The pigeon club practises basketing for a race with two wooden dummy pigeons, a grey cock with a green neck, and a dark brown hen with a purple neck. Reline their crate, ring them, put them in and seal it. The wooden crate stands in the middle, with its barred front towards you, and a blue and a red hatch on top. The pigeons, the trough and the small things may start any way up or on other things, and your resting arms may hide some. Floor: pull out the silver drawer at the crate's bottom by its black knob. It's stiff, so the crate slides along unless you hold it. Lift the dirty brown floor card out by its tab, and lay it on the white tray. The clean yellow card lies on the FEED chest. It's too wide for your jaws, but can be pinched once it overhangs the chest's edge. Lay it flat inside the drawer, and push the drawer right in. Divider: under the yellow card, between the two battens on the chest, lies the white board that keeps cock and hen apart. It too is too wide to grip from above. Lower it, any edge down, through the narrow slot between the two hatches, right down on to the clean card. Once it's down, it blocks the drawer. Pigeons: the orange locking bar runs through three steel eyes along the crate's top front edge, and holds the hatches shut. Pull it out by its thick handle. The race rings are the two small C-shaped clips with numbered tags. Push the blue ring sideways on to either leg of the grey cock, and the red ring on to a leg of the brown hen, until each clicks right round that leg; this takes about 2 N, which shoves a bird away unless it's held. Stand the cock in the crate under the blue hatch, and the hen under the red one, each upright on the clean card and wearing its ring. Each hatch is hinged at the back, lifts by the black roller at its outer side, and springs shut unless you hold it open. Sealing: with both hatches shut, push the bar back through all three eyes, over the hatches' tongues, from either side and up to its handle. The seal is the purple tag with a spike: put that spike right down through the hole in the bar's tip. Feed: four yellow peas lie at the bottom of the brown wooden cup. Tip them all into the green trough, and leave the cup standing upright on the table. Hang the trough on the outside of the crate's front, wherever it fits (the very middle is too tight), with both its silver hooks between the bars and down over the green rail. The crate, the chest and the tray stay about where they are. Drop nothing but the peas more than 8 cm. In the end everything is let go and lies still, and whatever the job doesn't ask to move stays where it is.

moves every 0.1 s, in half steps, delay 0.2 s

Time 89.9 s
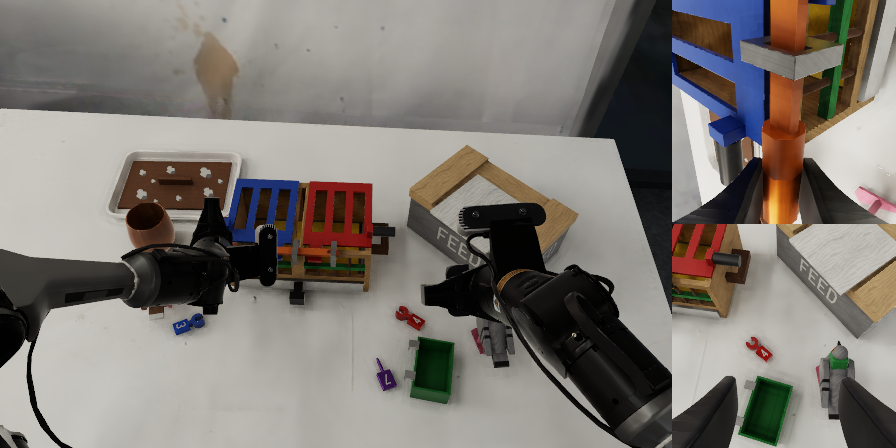C550 R543644348494577564600500509055 L453679384486570570497571429019

L436500501
L428492502500500504490
L414484503501498510490
L432486501501498510490
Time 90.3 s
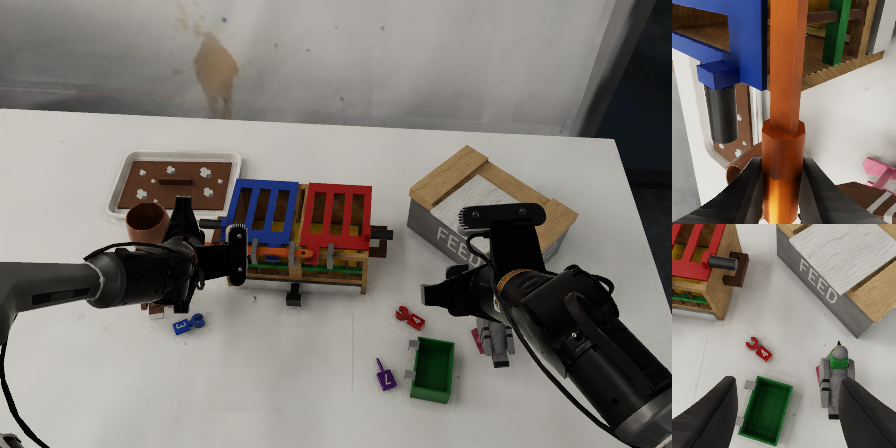C550 R543644348494577564600500509055 L443680385487570570496570429018

L438484503503502508490
L434484503502504506490
L418482504
L414484505
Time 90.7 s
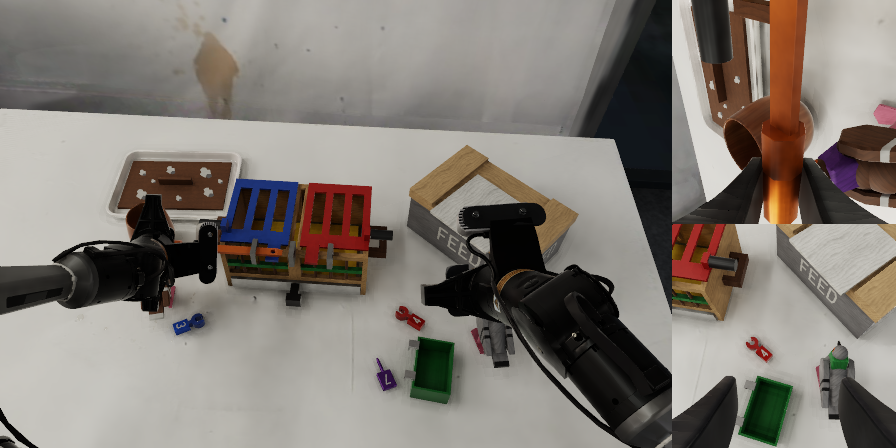C550 R543644348494577564600500509055 L431679385482569570494570429019

L445482484490508501490
L477476464478512502490
L516484447470512498490
L535496439465510495490
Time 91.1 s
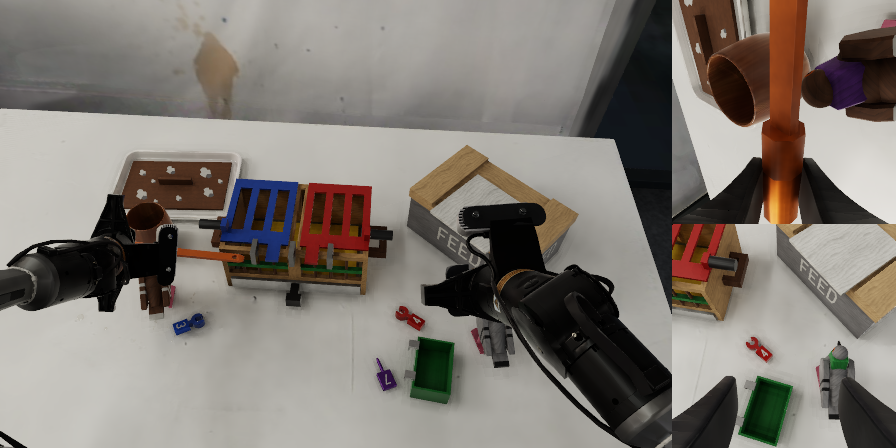C550 R543644348494577564600500509055 L419679382480574565488564424018

L529494460477504494490
L533502461477506494490
L539508457475506494490
L536504467481506493490
